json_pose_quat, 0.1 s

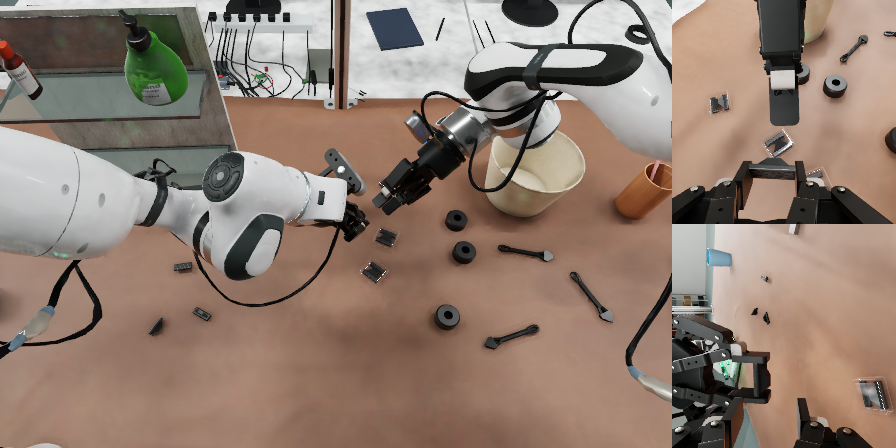R 486 -86 197, -45 73 -52, 26 -45 -86, 48. L 469 -36 182, 33 -55 -77, -86 -51 -1, 40. Camera 14 2 887, 53 0 -85, 2 -100 1
{"right": {"position": [0.486, -0.086, 0.197], "rotation": [0.471, -0.840, -0.231, 0.140], "gripper": 0.048}, "left": {"position": [0.469, -0.036, 0.182], "rotation": [0.164, 0.815, -0.468, 0.299], "gripper": 0.040}}

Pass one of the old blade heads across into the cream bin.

{"right": {"position": [0.489, -0.078, 0.201], "rotation": [0.482, -0.835, -0.229, 0.134]}, "left": {"position": [0.465, -0.041, 0.184], "rotation": [0.168, 0.815, -0.467, 0.298], "gripper": 0.000}}
